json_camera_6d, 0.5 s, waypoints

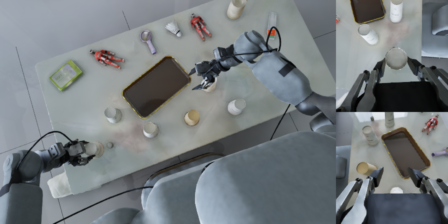R 103 -130 1049, -56 30 77, -24 -95 19, 67. L -321 157 1009, 37 -1 93, 48 86 -18, 56. Camera 1156, 0 -20 -98
{"right": {"position": [0.103, -0.130, 1.049], "rotation": [-0.795, 0.074, -0.602, -0.235, -0.953, 0.193], "gripper": 0.067}, "left": {"position": [-0.321, 0.157, 1.009], "rotation": [0.799, -0.507, -0.323, 0.476, 0.862, -0.177], "gripper": 0.056}}

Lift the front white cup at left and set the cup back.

{"right": {"position": [0.103, -0.130, 1.049], "rotation": [-0.795, 0.075, -0.602, -0.237, -0.952, 0.195], "gripper": 0.066}, "left": {"position": [-0.275, 0.144, 1.063], "rotation": [0.798, -0.505, -0.330, 0.473, 0.863, -0.176], "gripper": 0.053}}
